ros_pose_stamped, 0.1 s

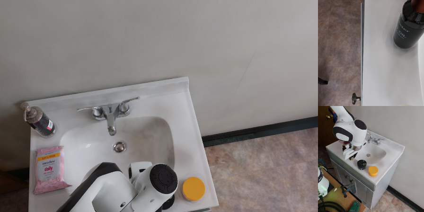R 292 -31 35, 1 32 -95, 100 -5 0, 32. Camera 169 -103 949, 44 -9 -89, -22 -98 0
pose: {position: {x: 0.2916, y: -0.0311, z: 0.0349}, orientation: {x: -0.714, y: -0.680, z: -0.118, w: 0.115}}
gripper: {position: 0.0322}

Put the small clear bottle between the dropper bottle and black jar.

pose: {position: {x: 0.2957, y: -0.0305, z: 0.0242}, orientation: {x: -0.714, y: -0.681, z: -0.120, w: 0.112}}
gripper: {position: 0.0000}
